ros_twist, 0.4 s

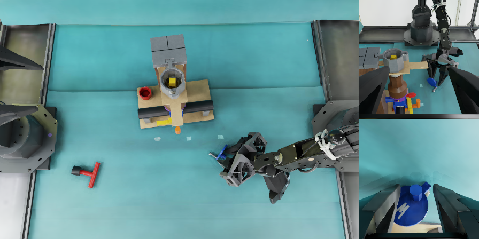R -59 -114 17, 15 50 -86, -76 61 21, 32. L 0 231 403, 0 -99 -13, -100 1 0, 61. Camera -158 -3 784, 26 2 -96, 0 -100 -2

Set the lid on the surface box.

right_twist: {linear: {x: 0.000, y: 0.000, z: -0.009}, angular: {x: 0.00, y: 0.00, z: 0.00}}
right_gripper: {position: 0.031}
left_twist: {linear: {x: 0.000, y: 0.000, z: 0.000}, angular: {x: 0.00, y: 0.00, z: 0.00}}
left_gripper: {position: 0.062}
